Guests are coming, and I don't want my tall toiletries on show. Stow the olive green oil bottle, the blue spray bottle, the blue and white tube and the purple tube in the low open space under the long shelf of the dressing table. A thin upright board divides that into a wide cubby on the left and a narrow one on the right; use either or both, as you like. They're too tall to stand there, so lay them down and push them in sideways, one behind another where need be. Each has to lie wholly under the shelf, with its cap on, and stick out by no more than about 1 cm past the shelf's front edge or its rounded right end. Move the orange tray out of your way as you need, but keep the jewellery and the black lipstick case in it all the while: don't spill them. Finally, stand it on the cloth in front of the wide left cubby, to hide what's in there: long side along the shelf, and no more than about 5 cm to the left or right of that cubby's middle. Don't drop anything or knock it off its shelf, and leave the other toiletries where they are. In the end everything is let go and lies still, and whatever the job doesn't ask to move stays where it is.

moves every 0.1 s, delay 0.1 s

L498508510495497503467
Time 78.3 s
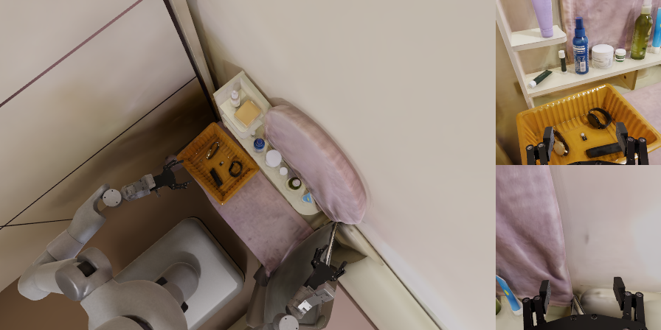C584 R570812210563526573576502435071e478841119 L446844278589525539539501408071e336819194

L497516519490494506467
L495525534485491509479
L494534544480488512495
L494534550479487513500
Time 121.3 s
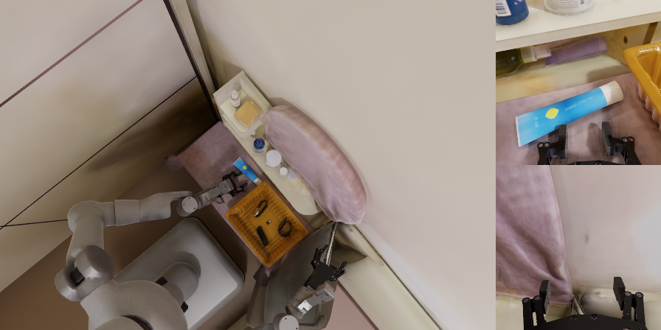C584 R570812210563526573576502435071e478841119 L497890274577548542548501412039e372831238

L527499517
L527499516
L529499512
L530500510500501500500
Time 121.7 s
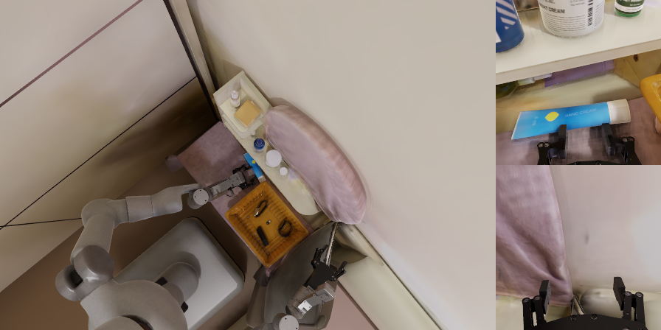C584 R570812210563526573576502435071e478841119 L507890281577548542547501412039e383832239

L525500506
L519500505
L514501504
L511501503
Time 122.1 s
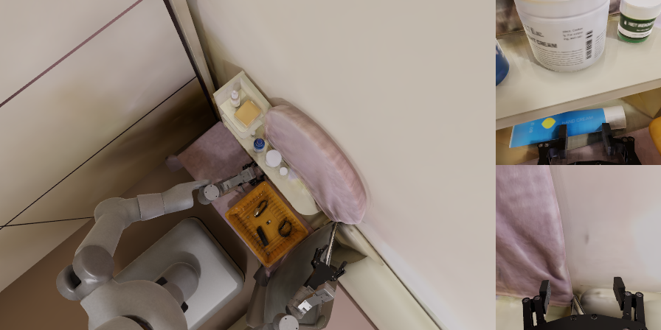C584 R570812210563526573576502435071e478841119 L516890285578547541546501411039e392832240

L506500501
L503500499
hold
hold
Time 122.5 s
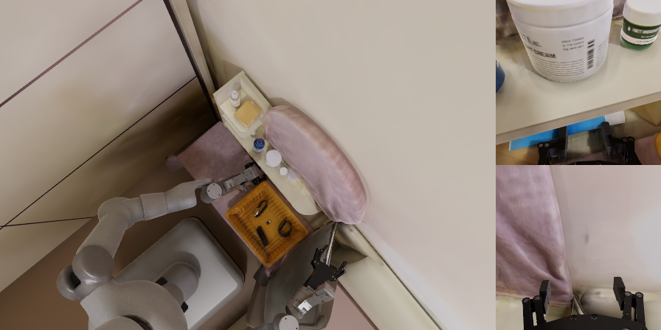C584 R570812210563526573576502435071e478841119 L518890286578548541547501412039e394831240

hold
hold
hold
hold
hold
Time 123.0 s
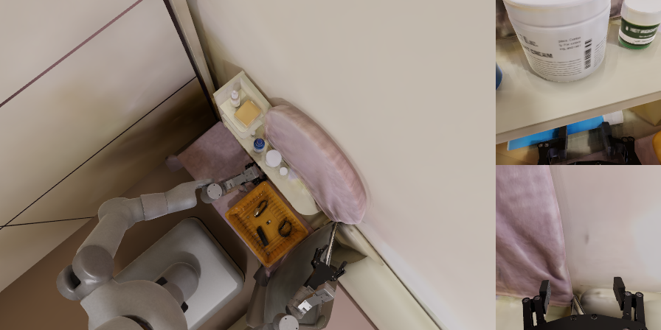C584 R570812210563526573576502435071e478841119 L518891285578548541546501411039e393831240

L486495495
L471491491
L457481491500498499509
L454470490501497497509
L467455495504495494506
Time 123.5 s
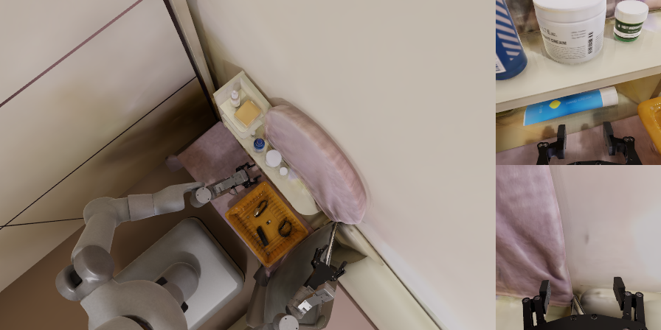C584 R570812210563526573576502435071e478841119 L507883281578546542547501412045e381831240

L480445501505494492500
L488440511506492488500
L487443520508490487500e486502490
L489457522507491489500e493505489
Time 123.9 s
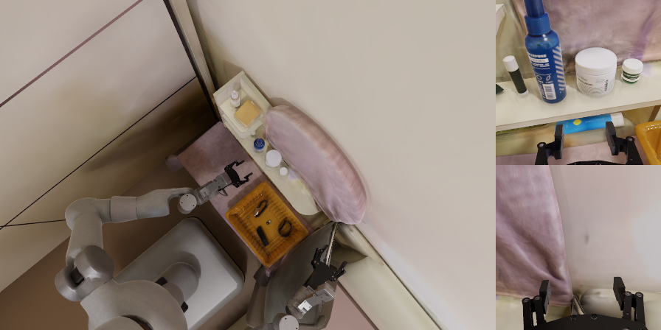C584 R570812210563526573576502435071e478841119 L499861284578530554556501417048e369828240

L492468523505492490500
L495484514503495495500
L498497505
L499501500
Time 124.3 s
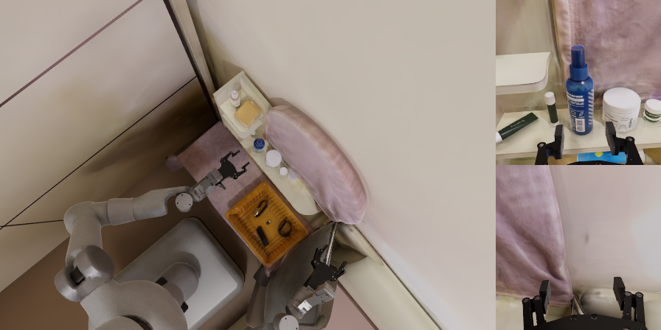C584 R570812210563526573576502435071e478841119 L496849291576518562563500423048e369830238

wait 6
L509500509500500500506
L519501517500500500506
L527500523
L531501525
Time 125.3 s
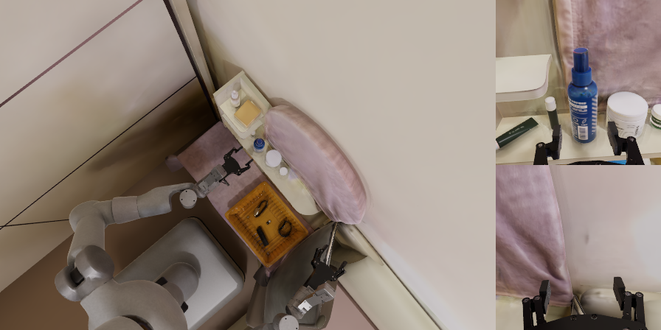C584 R570812210563526573576502435071e478841119 L501850295576518563564500423053e373830239

L529500524
L526500521
L515500512500500500460
L505499504500500500460
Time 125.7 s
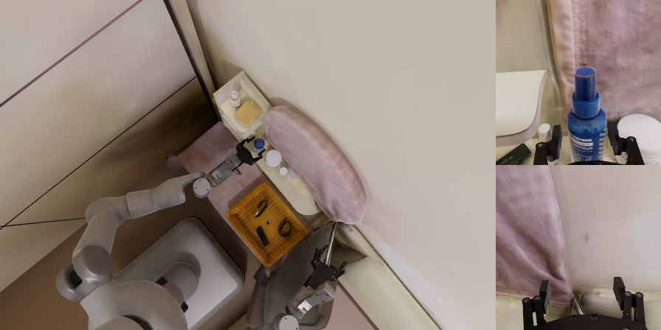C584 R570812210563526573576502435071e478841119 L511851304576518563564500423047e385831241

L501500500500500500460
L501501500500500500460
L501501499500500500460
L501501499500500500460
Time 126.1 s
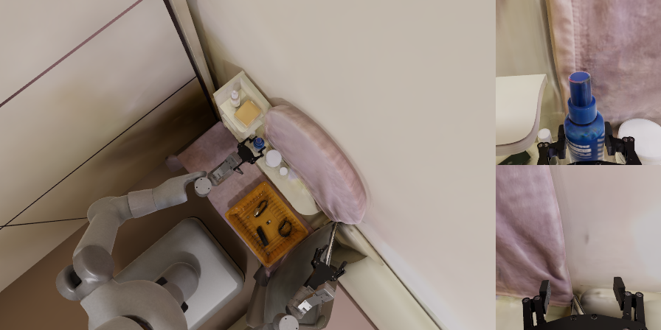C584 R570812210563526573576502435071e478841119 L512851305576518563564500423041e385831241

L492495493
L484490486
L471489477
L462490471e458501485
L466495474e463500485
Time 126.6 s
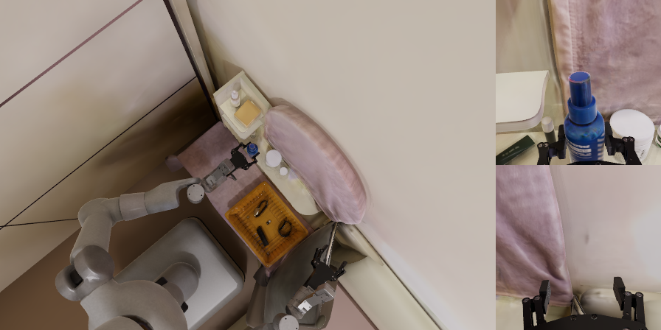C584 R570812210563526573576502435071e478841119 L504847297576518563564500423041e377830240

L472496480
L485496491
L495497498
L499496502
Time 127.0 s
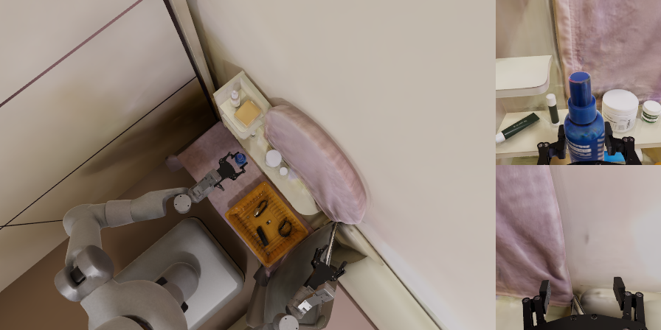C584 R570812210563526573576502435071e478841119 L495847290576519563564500423041e367830236

L499497502
L499497502
L499497502
L499497501
hold
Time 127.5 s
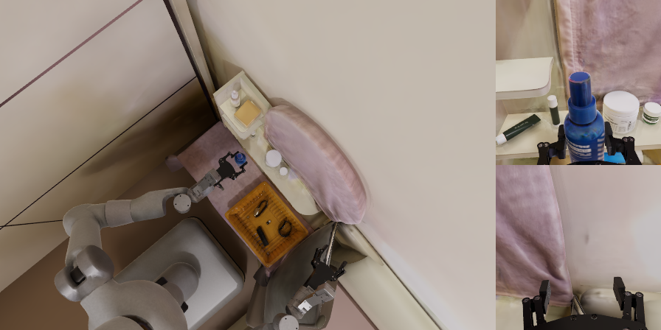C584 R570812210563526573576502435071e478841119 L495846290576518563564500423041e367830236

hold
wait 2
L497504502502503505490
L495508503504506511490
L491512505507510519490
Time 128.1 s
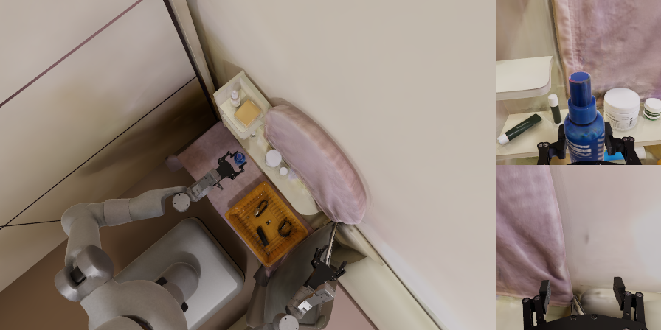C584 R570812210563526573576502435071e478841119 L494847291576521561562505421041e365828238

L490514505509513524490
L487516507511514526490
L487516507511515526490
L487516508510515526490
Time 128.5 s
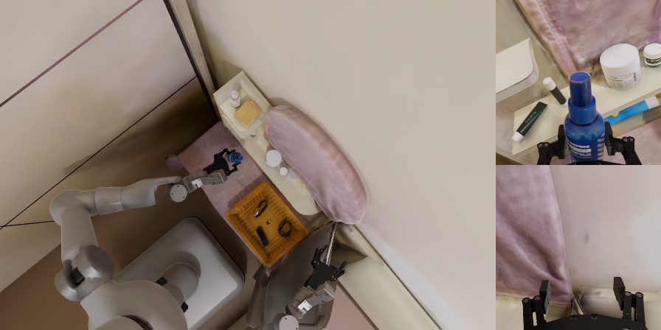C584 R570812210563526573576502435071e478841119 L489855292576541550538534414041e361818248

L487516509511514526490
L488517510511514527490
L489518509510514527490
L491518511511514526490
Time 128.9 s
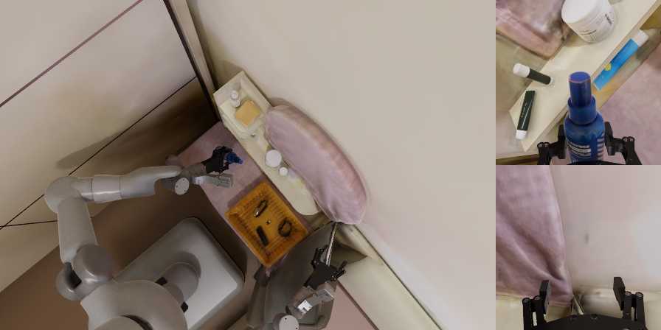C584 R570812210563526573576502435071e478841119 L483863295565563542501555416041e364807258

L492520511511514526490
L496522511511513527490
L500523511510514527490
L504523509509513524490
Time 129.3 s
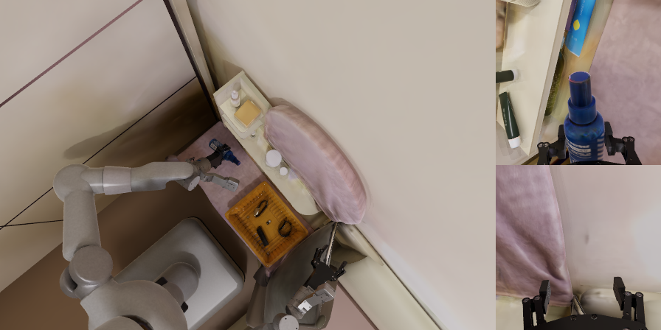C584 R570812210563526573576502435071e478841119 L479873299544580541460559430041e374801265

L505522511509511522490
L506521507506508515490
L507519506504505509490e522506498
L505520506502502505490
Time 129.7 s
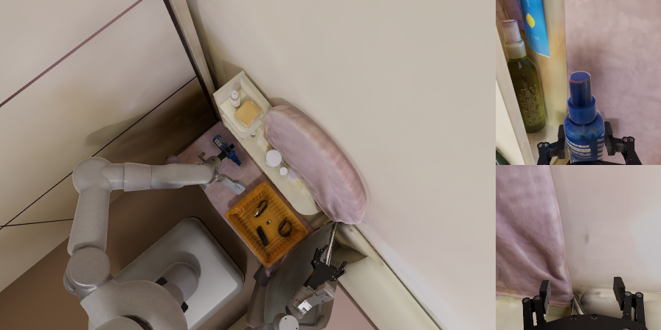C584 R570812210563526573576502435071e478841119 L481882302528585545435551444041e388799267

L505521503
L502512502500500500514
L500504500500500500513
L501501500499500500511
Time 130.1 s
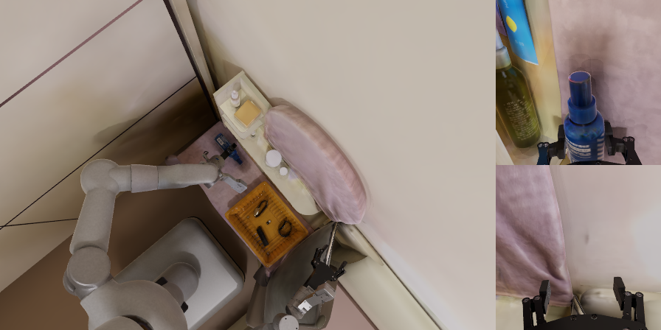C584 R570812210563526573576502435071e478841119 L482888304527585546433550445046e392802266

hold
hold
hold
hold
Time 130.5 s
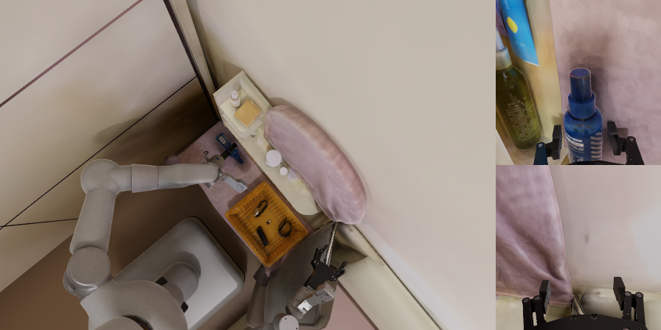C584 R570812210563526573576502435071e478841119 L482888304527585545433550445052e391802266

L495485492
L491471484
L488472487497494490500
L486480492493488481500
L481495497490485478500
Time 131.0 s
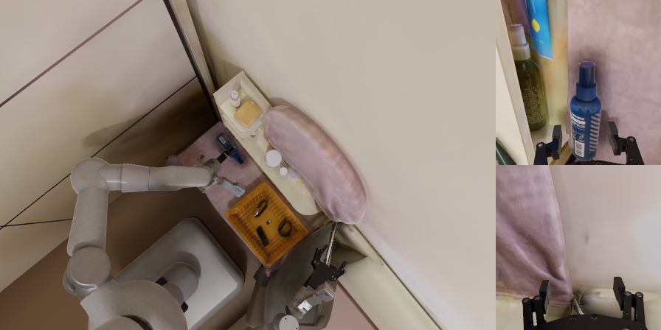C584 R570812210563526573576502435071e478841119 L480878299533584544442554439052e383800266

L484503500490484476500
L483508501489483476500
L483508501489484476500
L482507502489484476500
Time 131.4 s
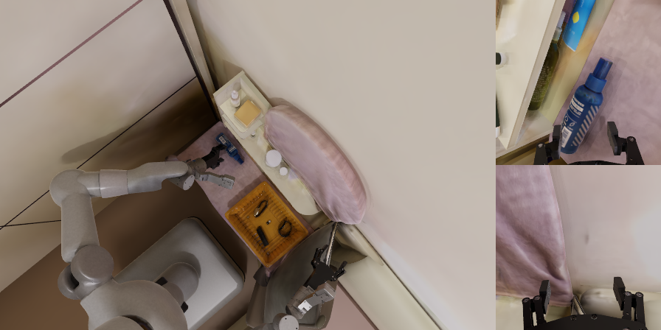C584 R570812210563526573576502435071e478841119 L476877299553574541481558421052e366806260

L482507501489483476500e469515474
L483508501489483476500e475517472
L485510499488484476500
L487513500488483476500
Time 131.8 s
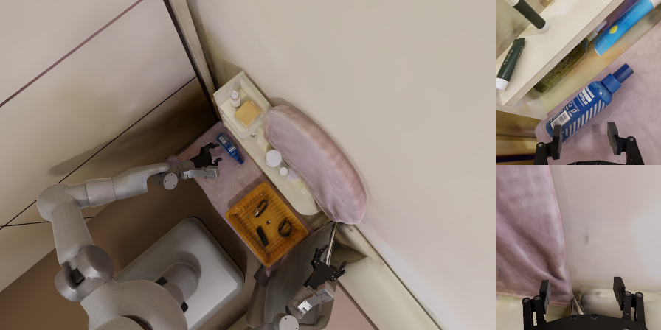C584 R570812210563526573576502435071e478841119 L471878300568557546521544413052e355812250

L490515500489483476500
L493519499489484477500
L495520500489484477500
L496516500491487482500
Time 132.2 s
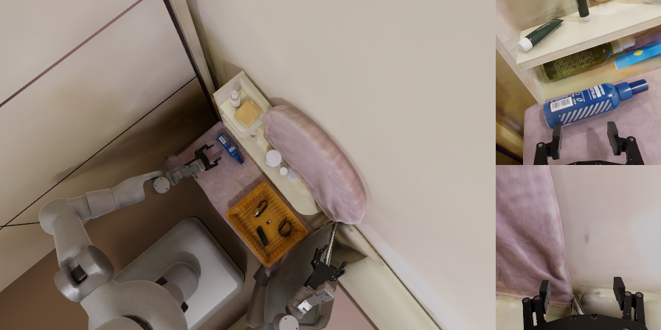C584 R570812210563526573576502435071e478841119 L468882300574539555553516417052e353821239

L497514499493490487500
L498507500497495493500
L499504499
hold
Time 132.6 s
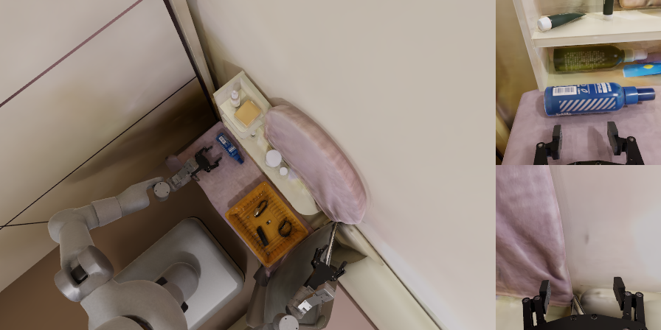C584 R570812210563526573576502435071e478841119 L468887300573531561564500423052e357827232

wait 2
L506506507
L515512514
L523507518
L526501519
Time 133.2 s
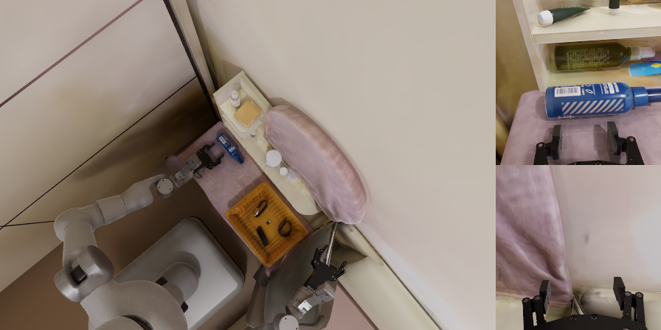C584 R570812210563526573576502435071e478841119 L471890304573532561564500423052e362829233

L527498521
L528499521
L524499517
L520498514
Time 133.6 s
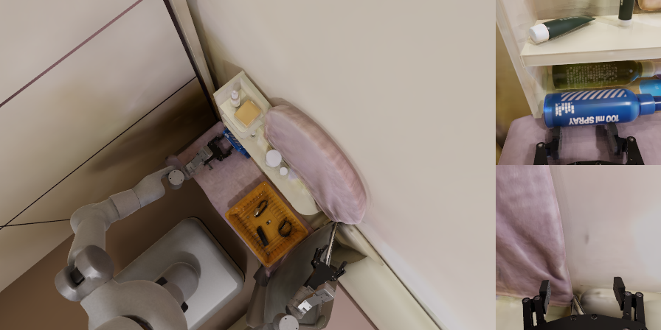C584 R570812210563526573576502435071e478841119 L481890313573531561564500423052e373832236

L514499510
L511499507
L506500503
L503500500
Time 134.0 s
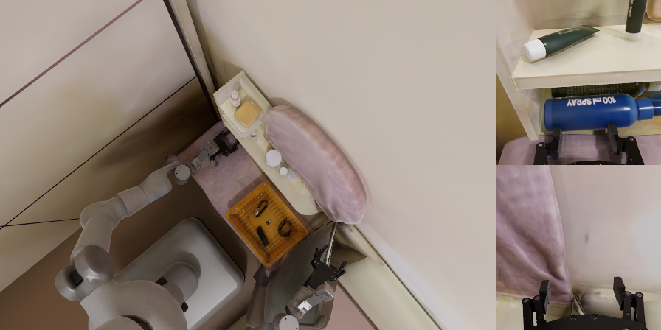C584 R570812210563526573576502435071e478841119 L486890317573531561564500423052e379832238

L502501499
L502501499
L501500499
hold
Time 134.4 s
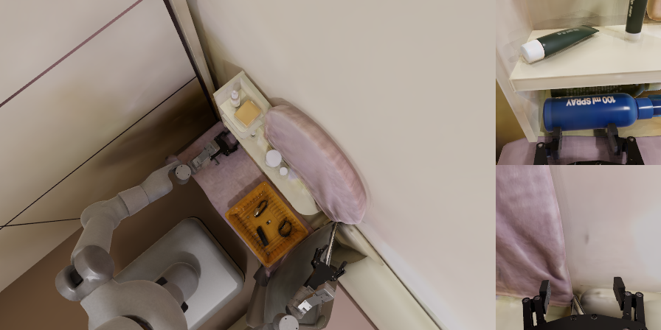C584 R570812210563526573576502435071e478841119 L486890317573531561564500423052e380832238

hold
L491494490
L481488482
L479481469495500503485
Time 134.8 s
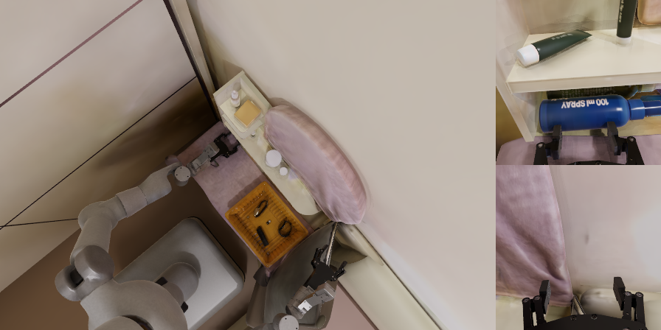C584 R570812210563526573576502435071e478841119 L485888314573531561564500423052e376831238

L486475458490501505485
L499468451488502504490
L506469451487502505500
L510469450486502505500
